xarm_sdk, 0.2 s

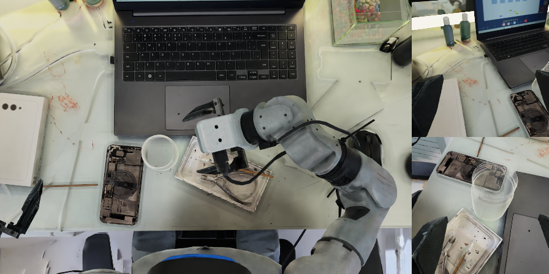R 216 16 109, -20 78 -60, 97 26 1, 81. L 166 283 188, 89 -37 -28, -37 -93 4, 82. Camera 161 6 862, 9 -1 -100, 0 -100 1
right.set_servo_cartesian([216.2, 15.7, 109.4, 178.6, -53.1, 106.0])
right.set_gripper_position(839)
left.set_servo_cartesian([165.6, 282.8, 188.5, 171.0, -73.8, -13.1])
left.set_gripper_position(850)

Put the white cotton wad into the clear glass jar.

right.set_servo_cartesian([211.4, -19.6, 113.2, 180.1, -46.1, 104.8])
right.set_gripper_position(848)
